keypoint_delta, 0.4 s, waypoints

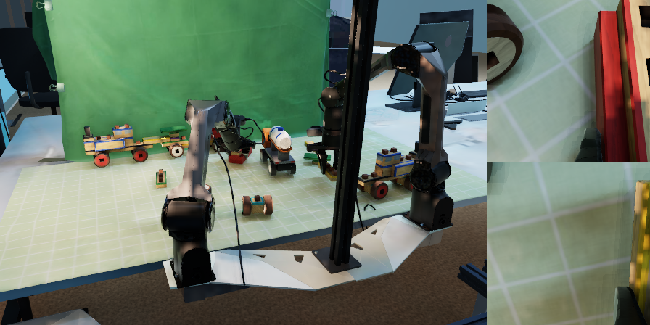R 259 451 1113, 0 100 -2, 99 0 14, 31. L -17 472 1319, 21 71 68, 96 0 -29, 52. Camera 499, 0 36 93, 100 0 0

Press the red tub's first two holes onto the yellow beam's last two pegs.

R495516488511500507488500505 L500500500489500503511500497
